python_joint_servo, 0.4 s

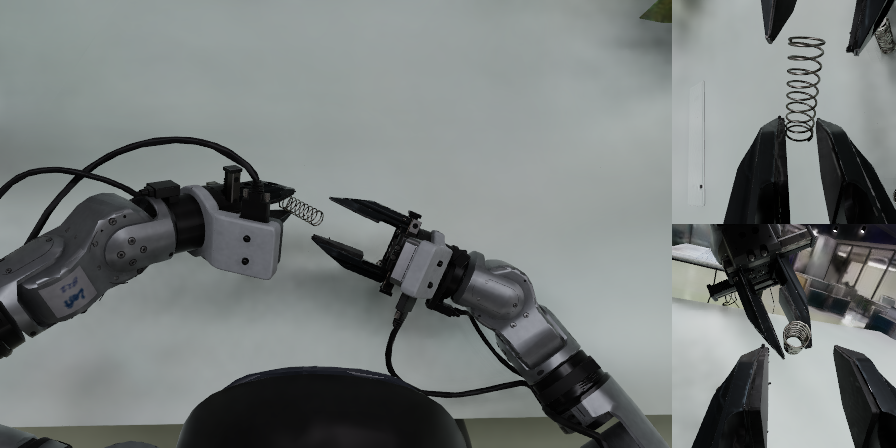R joints -13 -34 32 -9 19 -24 27, 240 11 166, 37 92 12, 87 -39 31, 35. L joints -68 88 -71 -32 -28 5 -23, 263 59 153, 34 -72 -61, -80 11 -59, 17. Camera 99 7 718, 24 0 -97, 0 -100 0
right.servo_j([-0.230, -0.588, 0.555, -0.163, 0.328, -0.420, 0.475])
right.gripper.move(0.035)
left.servo_j([-1.179, 1.542, -1.239, -0.563, -0.482, 0.079, -0.395])
left.gripper.move(0.017)

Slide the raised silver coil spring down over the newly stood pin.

right.servo_j([-0.271, -0.547, 0.579, -0.170, 0.303, -0.364, 0.446])
right.gripper.move(0.036)
left.gripper.move(0.000)
